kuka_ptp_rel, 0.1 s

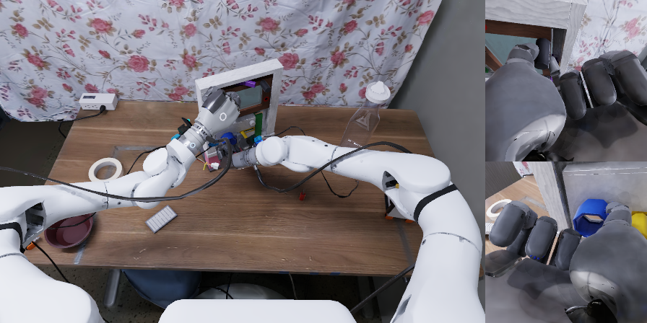R joints 27 -31 -107 -87 -152 13 -18, 674 56 157, 91 42 -7, 34 -64 69, 45, tips -43 -141 234, -40 -199 236, -13 -144 135, 8 -147 132, 29 -154 129. L joints -22 57 109 -115 87 43 -4, 663 65 350, 96 17 -24, 29 -64 71, 16, tips -56 152 223, -58 179 224, -25 147 126, -5 153 128, 13 161 121. Camera -9 17 968, 59 -1 -81, 1 -100 2

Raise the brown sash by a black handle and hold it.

R: PTP_REL {A1 -0.41, A2 -0.40, A3 -0.18, A4 -0.58, A5 -0.61, A6 -0.22, A7 1.38}
R: GRIP(0.0)
L: GRIP(0.0)
